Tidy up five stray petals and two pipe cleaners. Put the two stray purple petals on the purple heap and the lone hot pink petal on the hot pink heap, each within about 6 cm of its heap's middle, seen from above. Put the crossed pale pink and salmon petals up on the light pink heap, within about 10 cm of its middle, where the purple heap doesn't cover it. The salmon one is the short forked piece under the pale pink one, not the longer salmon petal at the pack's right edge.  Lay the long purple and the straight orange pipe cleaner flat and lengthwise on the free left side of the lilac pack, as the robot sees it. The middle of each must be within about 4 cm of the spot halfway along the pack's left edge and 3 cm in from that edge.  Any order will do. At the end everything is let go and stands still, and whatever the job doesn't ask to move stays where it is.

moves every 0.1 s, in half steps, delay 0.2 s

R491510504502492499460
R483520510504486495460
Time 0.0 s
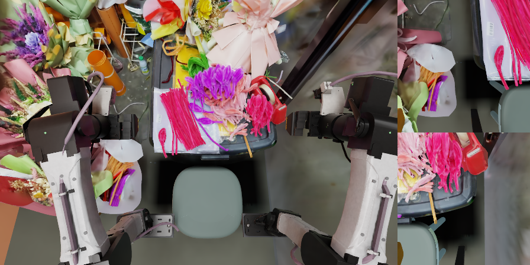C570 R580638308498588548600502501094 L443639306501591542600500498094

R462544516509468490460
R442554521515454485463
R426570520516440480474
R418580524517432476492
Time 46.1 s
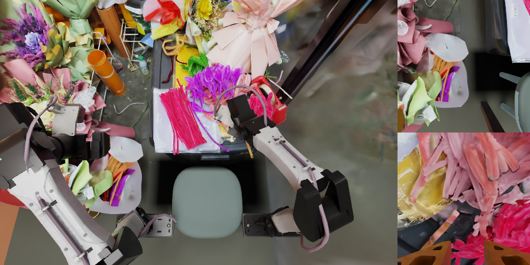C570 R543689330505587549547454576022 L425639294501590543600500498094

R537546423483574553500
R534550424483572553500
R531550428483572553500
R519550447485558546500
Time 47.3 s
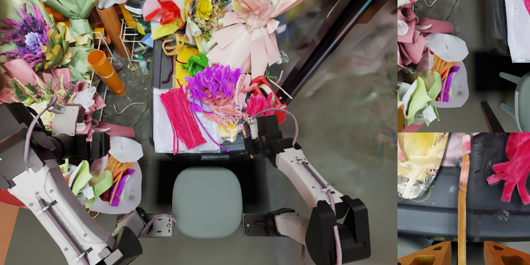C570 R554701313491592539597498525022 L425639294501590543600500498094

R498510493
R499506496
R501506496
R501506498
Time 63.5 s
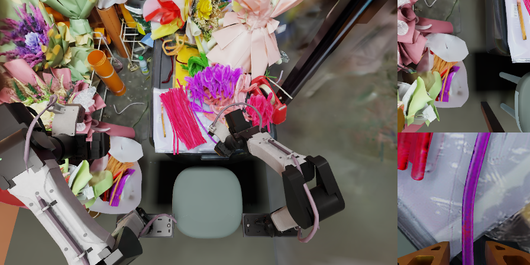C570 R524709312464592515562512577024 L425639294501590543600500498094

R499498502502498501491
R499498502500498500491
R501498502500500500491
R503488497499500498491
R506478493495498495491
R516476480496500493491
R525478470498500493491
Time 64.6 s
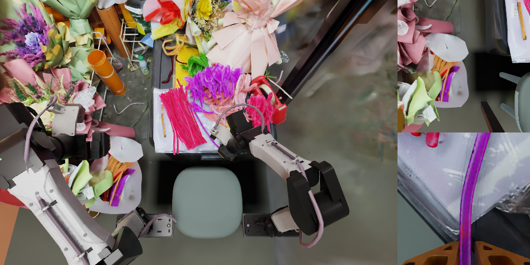C570 R527708305467594510563514577009 L425639294501590543600500498094

R537472459
R535460464
R525436478506504500491
R515418485506508500491
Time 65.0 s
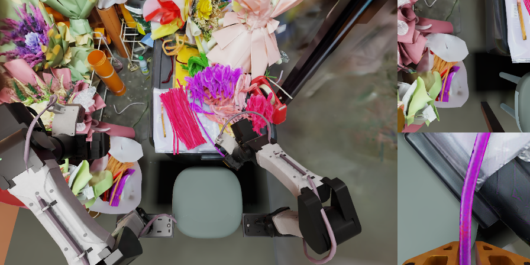C570 R532705296470595507562514577009 L425639294501590543600500498094

R484398499508516502491
R453378520515520506491
R413386533516526509491
R392404536512530508491
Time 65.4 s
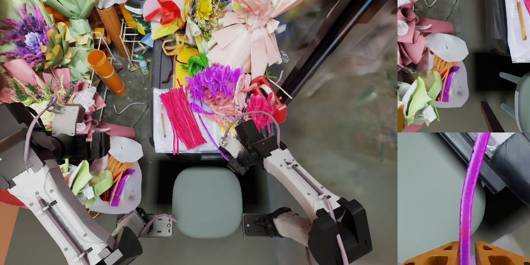C570 R533695291472596505564515575009 L425639294501590543600500498094

R369434542507536506491
R360462545501540504491
R357484550501544504491
R352492558505544505491
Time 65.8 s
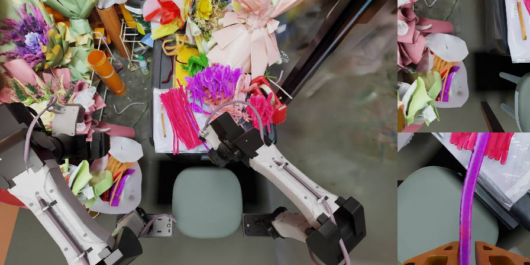C570 R513682296469594512569514571009 L425639294501590543600500498094

R354506560507544506491
R354516560507544506491
R363534558507542506491
R369546558506540508491
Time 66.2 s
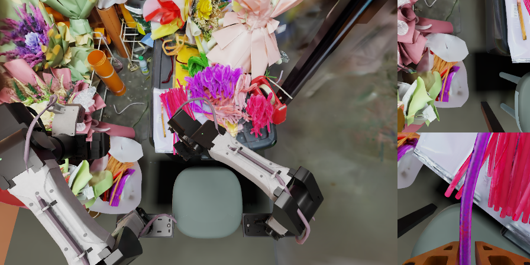C570 R487685303470594516579515560009 L425639294501590543600500498094

R403554549507536506491
R430558540507532506491
R463550529505524504491
R479540523505518504491
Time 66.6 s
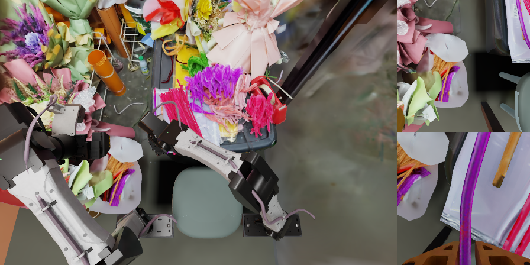C570 R466696309472594521587516547009 L425639294501590543600500498094

R491516518507512504491
R497502512506508502491
R505502505502506499491
R507502504
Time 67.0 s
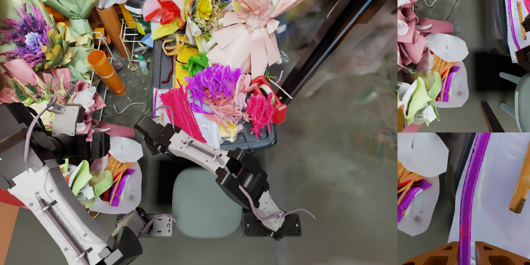C570 R462703312471593524589518541009 L425639294501590543600500498094

R507502504
R507502504
R505502504
R506502502
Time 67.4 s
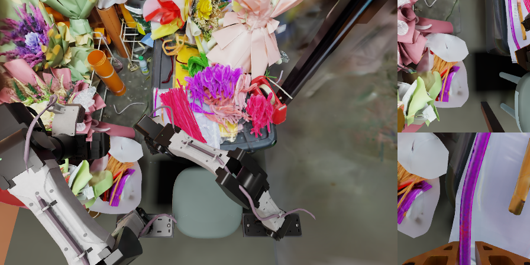C570 R462703312471592525590518540009 L425639294501590543600500498094

R504502501
R504502499
R502502501
hold
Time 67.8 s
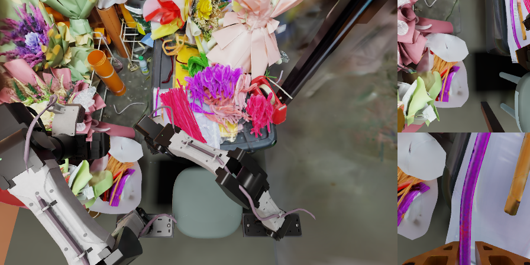C570 R463703313472592526590517539009 L425639294501590543600500498094

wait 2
R500500500500500500514
R500498500502500501509
R500500500500500500506
hold
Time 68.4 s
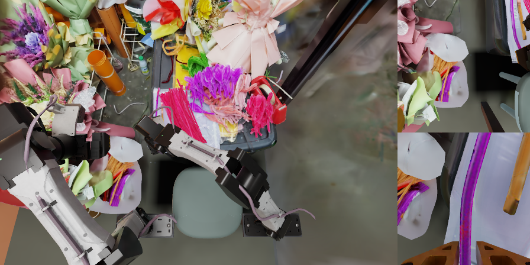C570 R463704312472593526591516539015 L425639294501590543600500498094

R498496501
R498496501
R498496501
R501482498
R504468495
R505434495502498501500
R501398498506496502500
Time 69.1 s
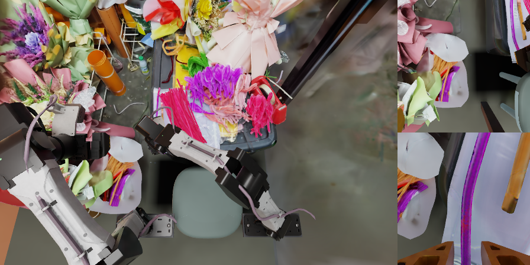C570 R464704312473593525591516539018 L425639294501590543600500498094

R498358514513484498500
R501332527521474493500
R519346543524466490500
R539380553525462486500
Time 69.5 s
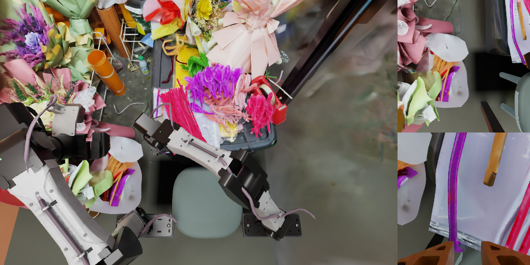C570 R468696310482596520591508541018 L425639294501590543600500498094

R572428567523458477500
R599454584523458471500
R617476592524454467500
R628492591523448463500
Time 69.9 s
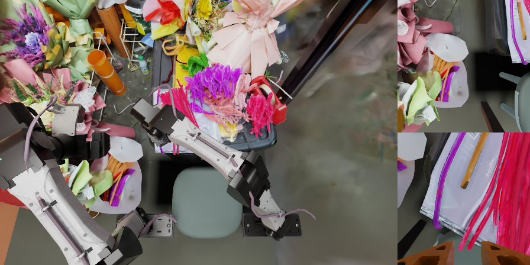C570 R474683316488596525582496557018 L425639294501590543600500498094

R628512584522444459500
R626528582521442456500
R616536573519444456500
R610538567517448455500
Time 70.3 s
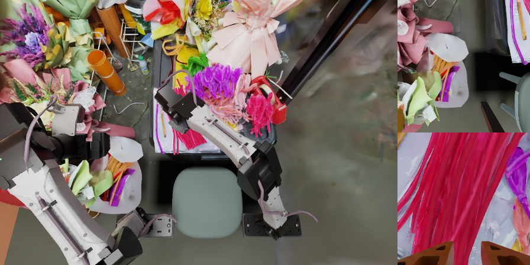C570 R493688331499595532566476571018 L425639294501590543600500498094

R581526550514458465500
R558516537512466474500
R531496521508478486500
R520484510505486491500
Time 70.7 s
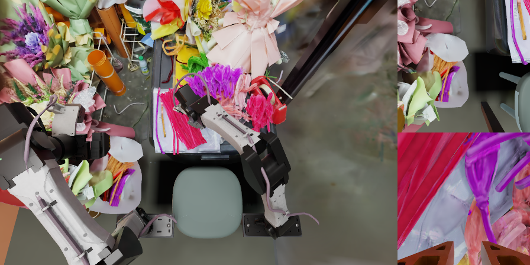C570 R508699341509591540543461581018 L425639294501590543600500498094

R512476508505492497500
R510476507504496499500
R510476507
R510476507
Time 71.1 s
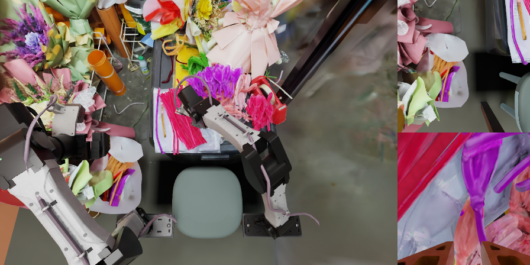C570 R510701342510591541534458584018 L425639294501590543600500498094

R509476505
R505480504
R502488501
hold
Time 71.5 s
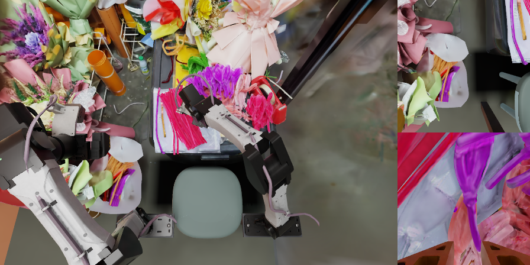C570 R511698343510590542534457584018 L425639294501590543600500498094

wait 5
R505510504
R509516507
R511526512
R508532517500498500500
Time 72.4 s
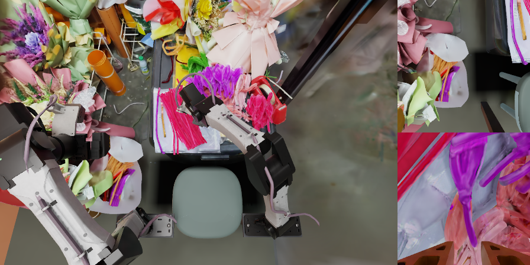C570 R512698343510590543534456583018 L425639294501590543600500498094

R505542518
R503552518
R501558513494496498500
R500564506493498496500
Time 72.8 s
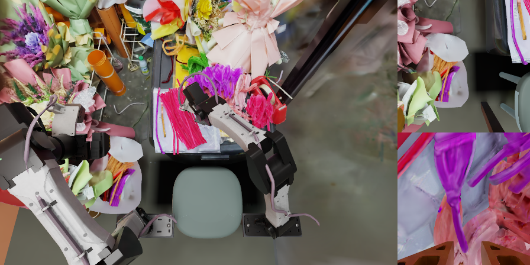C570 R513699347509588546535454582018 L425639294501590543600500498094

R500560500491498495500
R498552499490498497500
R498544499492498498500
R498542499492498498500
